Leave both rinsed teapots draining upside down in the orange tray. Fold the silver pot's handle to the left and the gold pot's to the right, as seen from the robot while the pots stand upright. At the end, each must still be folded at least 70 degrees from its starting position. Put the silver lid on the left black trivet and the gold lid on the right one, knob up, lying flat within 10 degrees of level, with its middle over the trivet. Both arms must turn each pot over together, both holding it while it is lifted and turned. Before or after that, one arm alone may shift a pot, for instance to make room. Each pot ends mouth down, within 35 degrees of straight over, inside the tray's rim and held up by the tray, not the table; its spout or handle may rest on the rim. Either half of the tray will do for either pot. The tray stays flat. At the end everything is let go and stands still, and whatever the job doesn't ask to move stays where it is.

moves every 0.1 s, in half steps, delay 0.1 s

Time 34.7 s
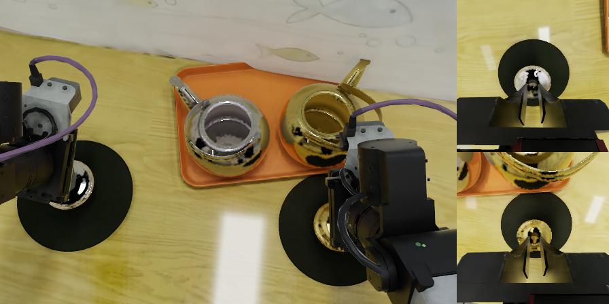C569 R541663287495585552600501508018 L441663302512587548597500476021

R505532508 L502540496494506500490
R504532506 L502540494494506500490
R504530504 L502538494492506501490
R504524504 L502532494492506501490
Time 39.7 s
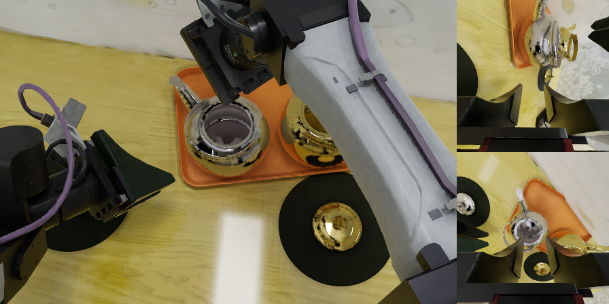C569 R498637330464585539577503563042 L480655298568546557551414509042

R451538509486478497500 L547456511503490456500
R454544507486478495500 L543448515505490456500
R457542509486478497500 L539456511503490458500
R466550494484480495500 L531460512504490464500
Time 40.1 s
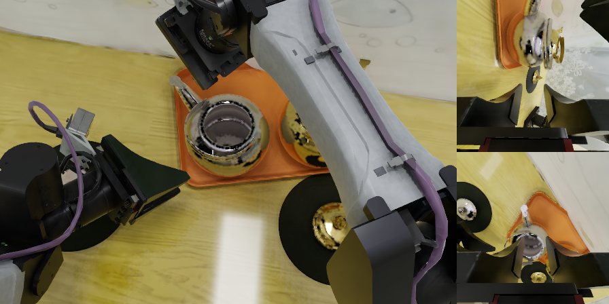C569 R491641336461585535572504570042 L485654298573536559534407514042

R475548486482482495500 L523460516506490470500
R481544483484486495500 L517462517508490473500
R481540485484488497500 L515468515506492478500
R483536481486490497500 L513472511507492481500
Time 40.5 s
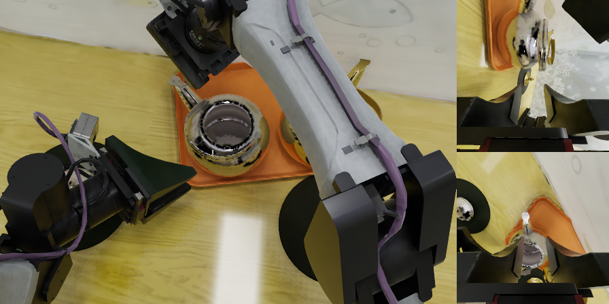C569 R489647337461587529568506573042 L487652299574528561523404515042

R483532481486490497500 L513472511505494484500
R485530481486490497500 L511476509505494486500
R483530483486490497500 L511480507503494486500
R485534483486490497500 L511482507503494486500
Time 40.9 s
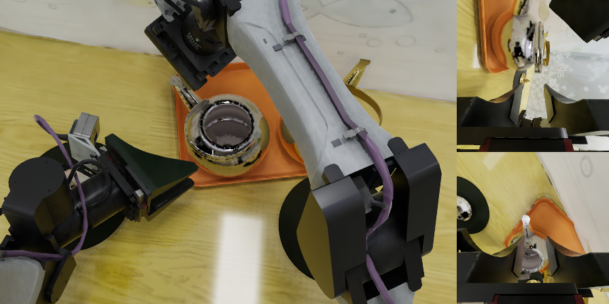C569 R488649338460587527566507575042 L488651300574523563518403515042

R487530479486492497500 L510482505503494488500
R488524477488492497500 L508482505503494490500
R490518477488494497500 L506480504503496492500
R491514479490494497500 L506484502502496494500
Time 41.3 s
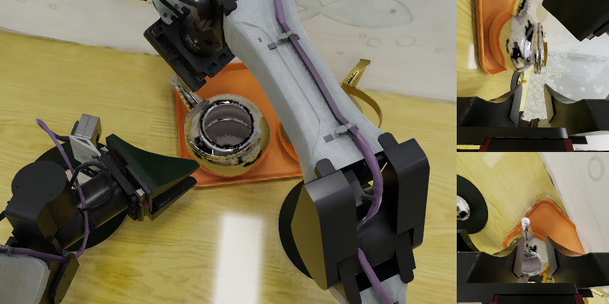C569 R487651338460588525565508576042 L488650301574521564515402515042

R491514479490496497500 L506488502
R491518479490496497500 L504490502
R491516481490496499500 L502492502
R495512484492498499500 L500494502
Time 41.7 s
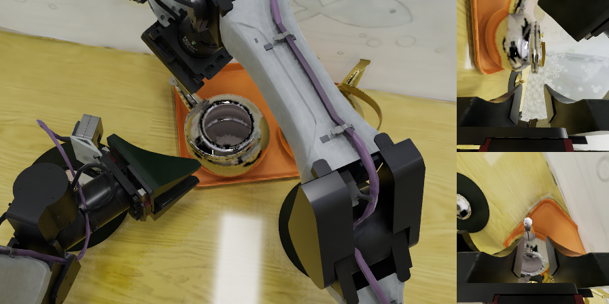C569 R486652336460589522563510577042 L489649301574519564513402515042

R499504492
hold
R502496502
R500496504
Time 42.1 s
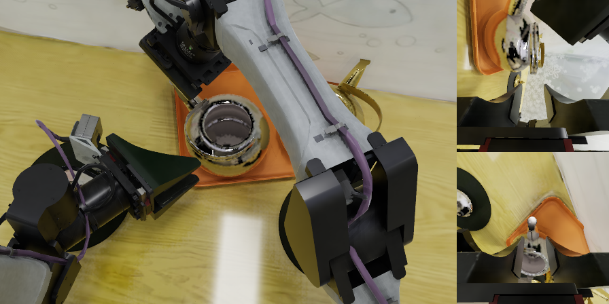C569 R486653335460590520563511577042 L489649301574519565512402515042

R500498504
hold
hold
hold
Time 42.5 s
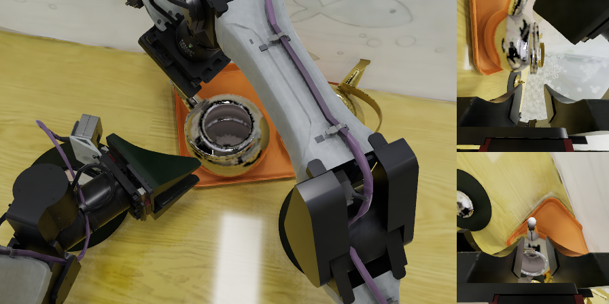C569 R486652336460589520563511577042 L489649301574519565512402515042

R502504500
R502504498
R502504498
R502504498
R502504498
R502504498
R494516496 L509504509
R488526497 L515504517502500502500
R482528499 L522506523
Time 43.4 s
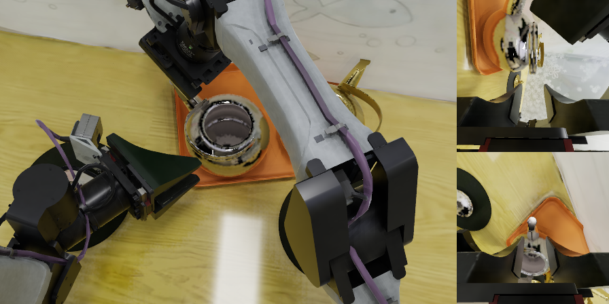C569 R486655334461590518563512577042 L490649301574519564512402514042

R480516505 L516504527
R477514512506500504500 L514504529
R479514515506500504500 L512502529
R479514519508502503500 L514502529
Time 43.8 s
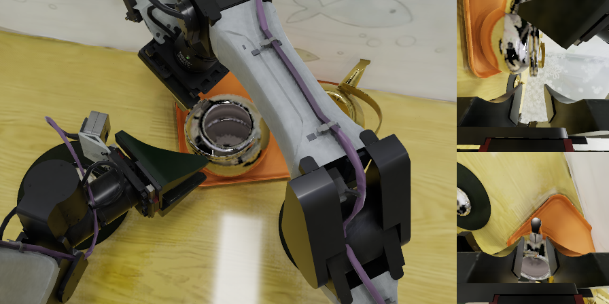C569 R485657333461591517562513577042 L492650302574520564513402515042

R479516519508502503500 L516500529
R479516517508502503500 L516500527
R479516517506502504500 L516504527
R483514515506502504500 L510502523
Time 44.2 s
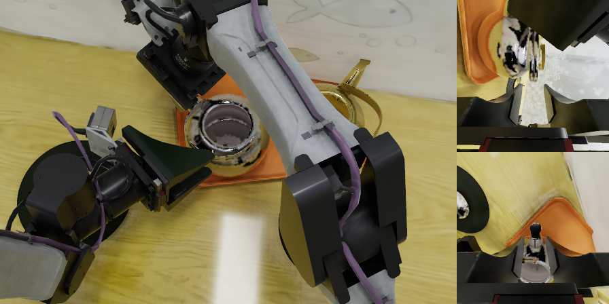C569 R484660334461590517562512577042 L494650304574520564513402515042

R485508515506502504500 L507500520
R485500515508500503500 L505496518
R485498515508500503500 L505498516
R487498513508500503500 L505498516
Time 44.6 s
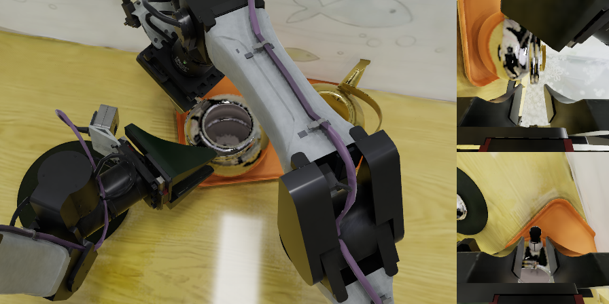C569 R484661334461591517563513577042 L494651305574520564514402515042

R487498513506500504500 L505498516
R489498511506500502500 L505498512
R493494509 L502498506
R495496508
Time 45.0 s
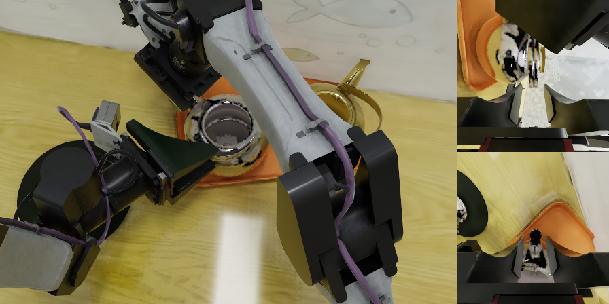C569 R482661335460590518562512578042 L495650307574519565513402513042

R498496506
R502498504
R502498504
R502498504
R502498502
R502498502
R502498502
R502498502
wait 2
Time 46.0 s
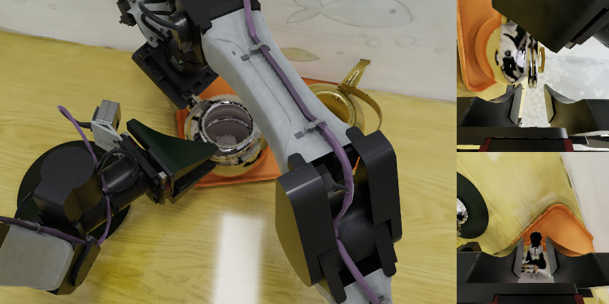C569 R482661336460590519562511577042 L495650307574518565513402513042

hold
hold
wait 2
R502500500498500500460 L500500500500498500460
R502500500498500500460 L500500502500498500460
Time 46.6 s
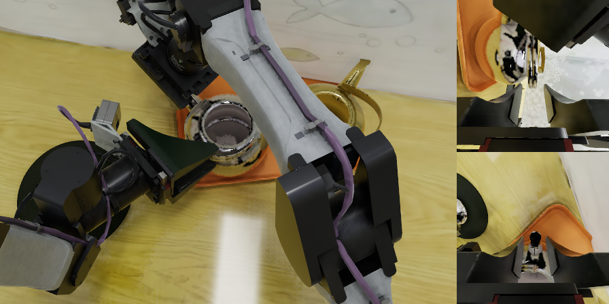C569 R482661336460589520562510577024 L495650307574519565513402513024

R502502498498500500476 L498500502500498500476
R504502498498500500477 L498500500500500500487
R504502498498500500477 L498500500500500500487
R504502498 L498500500500500500487
R504480496 L498478498
R506458496498502500490 L498458496502502500490
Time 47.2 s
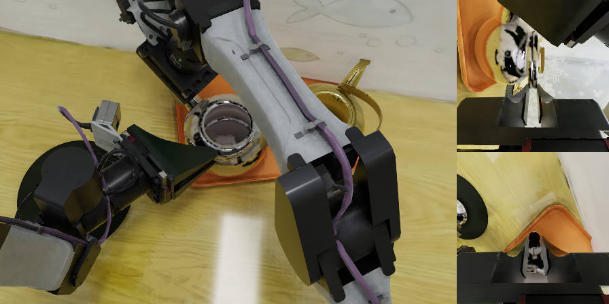C569 R482661336460589520563511577024 L495650307574519565513402514014

R513438485496510496490 L499440484504510504490
R520424477494516494490 L500432472508518505490
R536428463489526491490 L503442456513528511490
R547428455487534487490 L508450437519540515490
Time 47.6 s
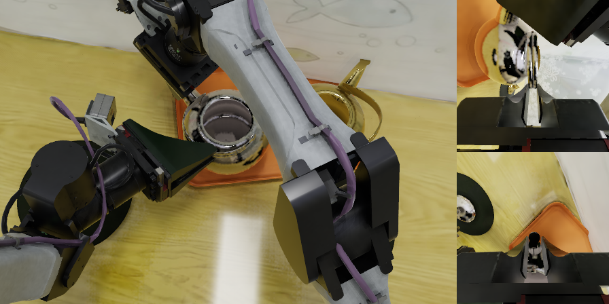C569 R483654334462590519566513574024 L495643305575520563515402513014

R554428446485540485490 L509454429525548514490
R558416444489542483490 L509450427531554514490
R560414444489542485490 L507452429535556512490
R560422438485542485490 L505458427535556512490
